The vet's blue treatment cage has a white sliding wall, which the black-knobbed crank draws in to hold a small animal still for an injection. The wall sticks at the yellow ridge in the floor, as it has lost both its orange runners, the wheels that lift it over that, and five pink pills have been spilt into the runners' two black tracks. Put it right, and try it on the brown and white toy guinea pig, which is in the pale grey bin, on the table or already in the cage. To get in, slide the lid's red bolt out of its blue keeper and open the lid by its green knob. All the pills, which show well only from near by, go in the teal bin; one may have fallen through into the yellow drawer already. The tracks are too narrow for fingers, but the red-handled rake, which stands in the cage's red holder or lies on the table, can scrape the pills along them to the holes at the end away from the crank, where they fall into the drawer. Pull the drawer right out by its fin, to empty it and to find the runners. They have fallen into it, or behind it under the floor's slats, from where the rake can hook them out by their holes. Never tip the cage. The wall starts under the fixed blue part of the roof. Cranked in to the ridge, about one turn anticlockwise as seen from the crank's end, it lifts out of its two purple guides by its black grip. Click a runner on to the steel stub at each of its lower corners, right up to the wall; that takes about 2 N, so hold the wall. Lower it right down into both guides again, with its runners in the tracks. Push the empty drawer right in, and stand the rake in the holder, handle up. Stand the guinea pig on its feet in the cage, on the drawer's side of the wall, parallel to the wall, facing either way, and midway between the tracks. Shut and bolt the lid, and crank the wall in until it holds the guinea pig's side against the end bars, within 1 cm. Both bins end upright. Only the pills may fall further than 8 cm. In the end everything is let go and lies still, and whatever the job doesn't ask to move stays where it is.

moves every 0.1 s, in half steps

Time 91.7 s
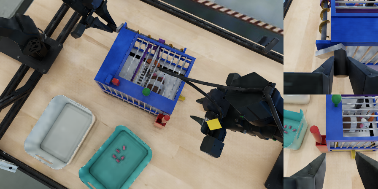C577 R534629267448582525542499591035 L481647332569564467458500409016

L518472542
L520494546
L521508548
L519526540
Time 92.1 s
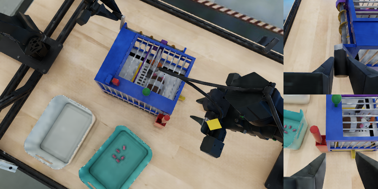C577 R534629267448582525542499591035 L485647341569564467457500410016

L516540532
L506550517
L500552500
L499532498
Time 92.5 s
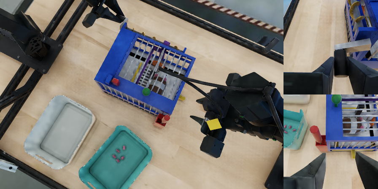C577 R534629267448582525542499591035 L486656343569564467457499410016

L500512500
hold
hold
L495514489
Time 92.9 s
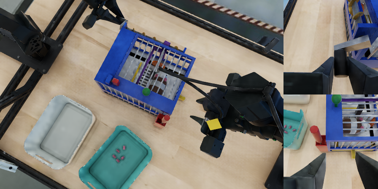C577 R534629267448582525542499591035 L486657342569564467457499410016

L487530473
L481526460
L478514455
L479492457
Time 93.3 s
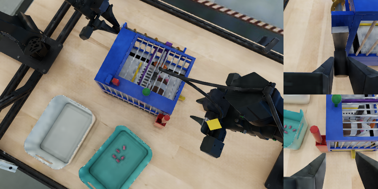C577 R534629267448582525542499591035 L483660335570564468457501410016

L479480457
L485464469
L489454481
L500446500
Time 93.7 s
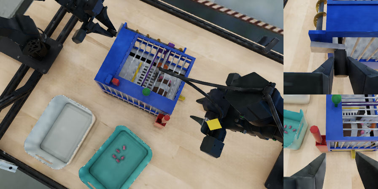C577 R534629267448582525542499591035 L480652330570564468458500409016

L506450513
L514462529
L517470540
L520490546
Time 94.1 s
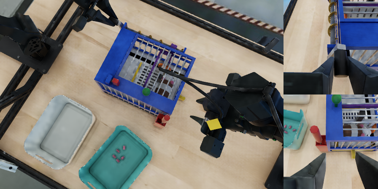C577 R534629267448582525542499591035 L483645335569564467458500409016

L524506549
L519526540
L515538535
L507548519
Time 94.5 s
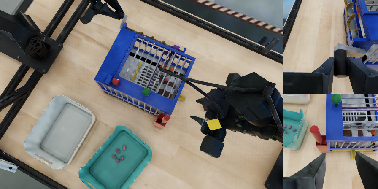C577 R534629267448582525542499591035 L487651343569564467457500410016

L502552504
L493548486
L487542473
L487526473
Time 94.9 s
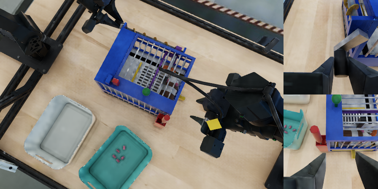C577 R534629267448582525542499591035 L485659340569564467457500410016

L488512475
L494504487
L497504495
L498502501500500500514
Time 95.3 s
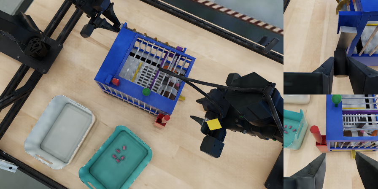C577 R534629267448582525542499591035 L484660338570564467457500409017

L500502500500500500513
L500502500501500502509
hold
hold
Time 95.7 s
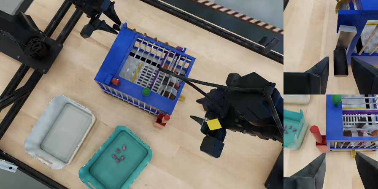C577 R534629267448582525542499591035 L484660338569565468457500410028

hold
hold
L482482509
L464468517
L456460519
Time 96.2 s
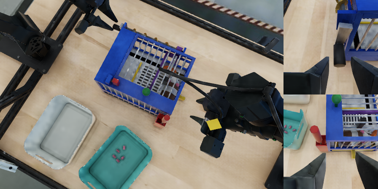C577 R534629267448582525542499591035 L479656340569565468458500409028

L456460519
L475476512
L493492503
hold
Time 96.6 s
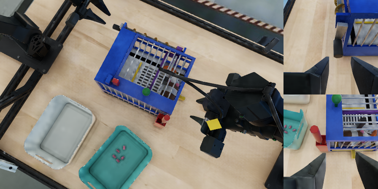C577 R534629267448582525542499591035 L475652342569564467457501410028

hold
hold
hold
hold
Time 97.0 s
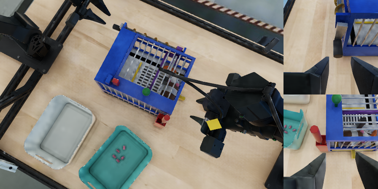C577 R534629267448582525542499591035 L475652342569564467457500410028

hold
hold
hold
hold
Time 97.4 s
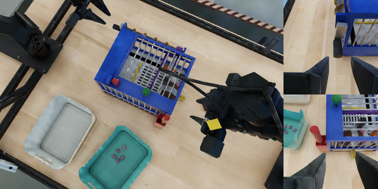C577 R534629267448582525542499591035 L475652342569564467457500410028

hold
hold
hold
hold
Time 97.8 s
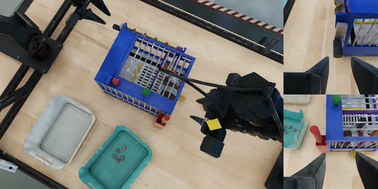C577 R534629267448582525542499591035 L475652342569564467457500410028

done
